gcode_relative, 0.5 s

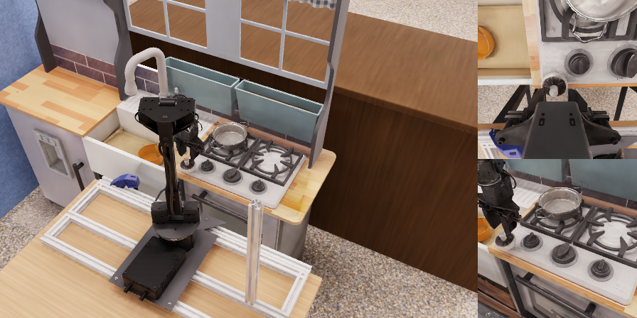R 218 102 66, 0 0 -100, -4 -100 0, 31. Camera -512 -405 905, 64 31 -70, 45 -89 1

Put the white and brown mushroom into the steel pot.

G91 G1 X-2.3 Y5.2 Z-25.2 A0.1 B-0.1 C0.0 S32.2
